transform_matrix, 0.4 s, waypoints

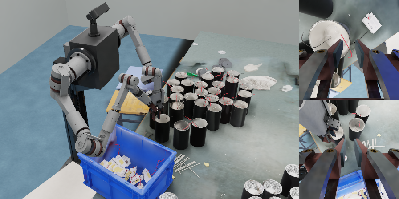R 414 -161 339, 32 50 -81, 84 -55 -1, 16. L 390 -40 181, -1 0 -100, -67 -74 1, 25. Camera 863 -1477 1347, -28 78 -56, 94 34 0
right matrix: 0.446 0.837 0.316 0.414 0.675 -0.547 0.496 -0.161 0.588 -0.008 -0.809 0.339; gripper: 0.016
left matrix: 0.741 -0.672 -0.008 0.390 -0.672 -0.741 -0.001 -0.040 -0.005 0.007 -1.000 0.181; gripper: 0.025

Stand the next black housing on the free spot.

right matrix: 0.446 0.837 0.316 0.414 0.675 -0.547 0.496 -0.160 0.588 -0.008 -0.809 0.339; gripper: 0.018
left matrix: 0.747 -0.665 -0.028 0.415 -0.665 -0.747 -0.006 0.032 -0.017 0.023 -1.000 0.235; gripper: 0.026
